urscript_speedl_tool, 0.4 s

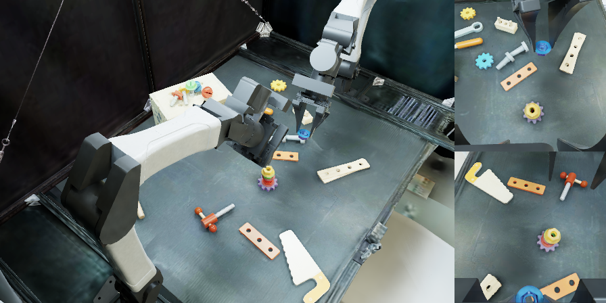R 206 703 714, -32 76 -57, -88 -1 48, 30. L 74 675 602, 45 73 51, 75 1 -66, 58. Camera 833, 0 74 67, 100 0 0

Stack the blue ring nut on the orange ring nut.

speedl(in_tool([0.150, 0.090, 0.130, -0.13, -0.10, 0.17]), a=5) # right
rq_move(255) # right
speedl(in_tool([-0.130, 0.003, -0.115, 0.00, -0.10, 0.00]), a=5) # left
rq_move(54) # left
